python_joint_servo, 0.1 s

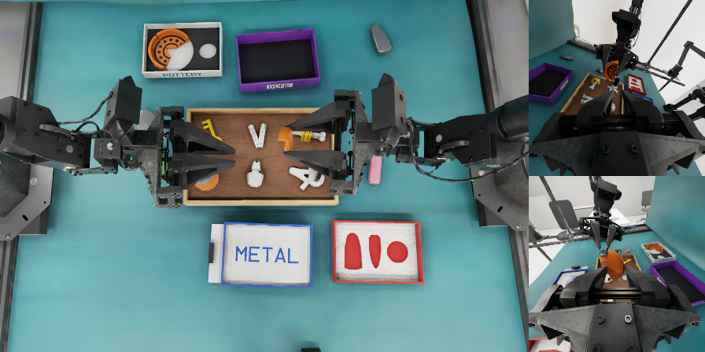R joints -4 9 60 3 -59 5, 35 -47 132, 10 98 -17, 99 -12 -10, 36. L joints 2 5 60 2 -54 -21, 10 54 139, 1 -98 -19, -94 -8 34, 17. Camera -128 -3 673, 20 0 -98, -2 -100 0
right.servo_j([-0.078, 0.161, 1.042, 0.047, -1.036, 0.084])
right.gripper.move(0.036)
left.servo_j([0.037, 0.081, 1.054, 0.041, -0.944, -0.374])
left.gripper.move(0.017)

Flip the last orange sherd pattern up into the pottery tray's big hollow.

right.servo_j([-0.030, 0.276, 1.012, 0.049, -1.250, 0.028])
right.gripper.move(0.000)
left.servo_j([0.026, 0.084, 1.049, 0.033, -0.961, -0.366])
left.gripper.move(0.018)
